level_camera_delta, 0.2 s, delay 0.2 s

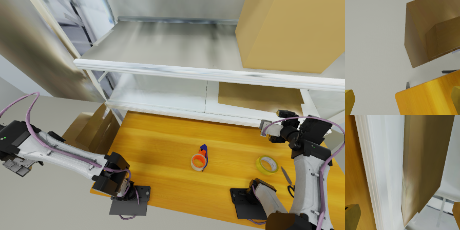R 487 526 368, 14 50 86, 7 -87 49, 93. L -502 466 197, -51 83 22, 44 3 90, 94. Camera 800, -2 78 63, 100 2 0

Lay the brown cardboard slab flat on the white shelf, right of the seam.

R500496501500499500501 L500500500500500500501
